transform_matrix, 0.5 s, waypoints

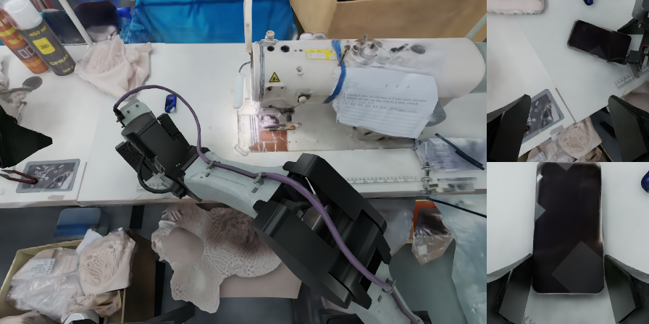R 406 215 24, 64 54 -55, 66 -75 4, 76. L 356 383 204, 71 -42 -57, -50 -87 2, 87. Camera 99 16 569, 44 -3 -90, -3 -100 1
right matrix: 0.392 0.662 0.639 0.406 0.387 -0.749 0.538 0.215 0.835 0.036 -0.549 0.024; gripper: 0.076
left matrix: 0.498 -0.499 0.709 0.356 -0.269 -0.866 -0.421 0.383 0.824 0.019 -0.566 0.204; gripper: 0.087

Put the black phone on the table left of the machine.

right matrix: 0.329 0.720 0.611 0.420 0.365 -0.694 0.620 0.254 0.871 0.019 -0.492 0.031; gripper: 0.036
left matrix: 0.498 -0.499 0.709 0.356 -0.269 -0.866 -0.422 0.383 0.824 0.020 -0.566 0.204
